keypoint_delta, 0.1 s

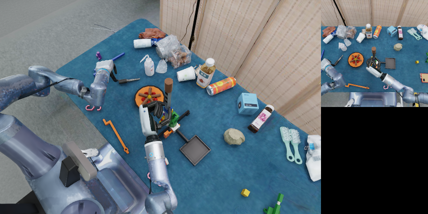R 26 592 312, 73 24 64, -66 0 75, 13, tips -6 97 110, -21 114 140, -24 79 88, -41 80 80, -57 82 66. L -233 786 591, 38 92 10, -20 -2 98, 40, tips 1 94 126, 19 127 150, 19 78 80, 37 82 73, 54 83 64. Camera 850, 0 89 46, 100 0 0

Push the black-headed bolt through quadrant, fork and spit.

R500500500491500510509500490t500500500i500501500r500500500 L505511500502500495502499504t500500501i500500500
